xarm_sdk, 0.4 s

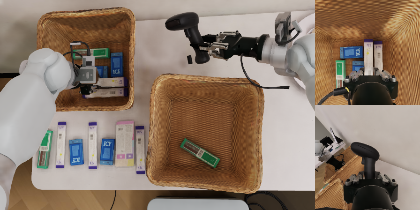R 721 10 181, 29 87 -40, 71 -48 -52, 35. L 645 333 44, 14 -7 -99, -99 0 -14, 27. Camera 433 45 905, 15 10 -98, 0 -99 -10
right.set_servo_cartesian([720.6, 9.6, 180.6, -128.0, -49.0, 11.9])
right.set_gripper_position(334)
left.set_servo_cartesian([645.2, 333.3, 44.4, -171.7, -4.1, -90.6])
left.set_gripper_position(258)

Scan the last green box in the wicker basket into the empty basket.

right.set_servo_cartesian([720.5, 9.5, 180.4, -127.9, -49.0, 11.9])
right.set_gripper_position(0)
left.set_servo_cartesian([646.3, 334.9, 43.6, -171.6, -4.2, -90.5])
left.set_gripper_position(373)
